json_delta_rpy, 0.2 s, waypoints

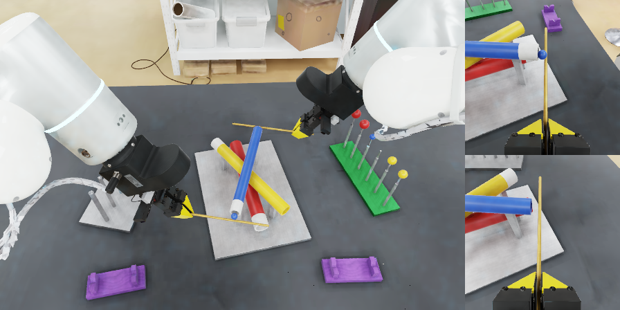R 687 -129 85, 10 49 -86, 98 -21 -1, 3. L 492 108 87, -10 -49 -86, -98 20 0, 4. Camera 183 23 592, 66 -1 -75, -2 -100 -1

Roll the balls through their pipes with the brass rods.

{"right": {"position": {"x": -0.5, "y": -0.3, "z": -1.1}, "rotation": {"roll": 0.0, "pitch": -0.1, "yaw": 0.0}, "grip": 0.00}, "left": {"position": {"x": 1.4, "y": 0.3, "z": 1.2}, "rotation": {"roll": 0.1, "pitch": 0.0, "yaw": 0.0}, "grip": 0.00}}
